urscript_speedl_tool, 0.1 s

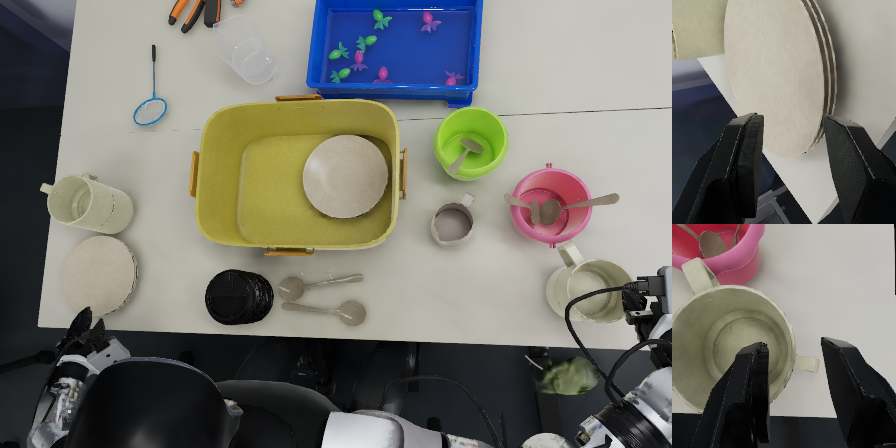R 280 710 17, -3 81 58, 100 0 5, 34. L -610 821 -25, -13 57 81, 12 82 -56, 32. Camera 874, -18 97 16, 98 18 0

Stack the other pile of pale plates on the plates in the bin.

speedl(in_tool([0.000, 0.000, 0.000, 0.00, 0.00, 0.00]), a=5) # right
rq_move(151) # right
speedl(in_tool([0.001, -0.004, -0.001, 0.00, 0.00, 0.00]), a=5) # left
rq_move(158) # left
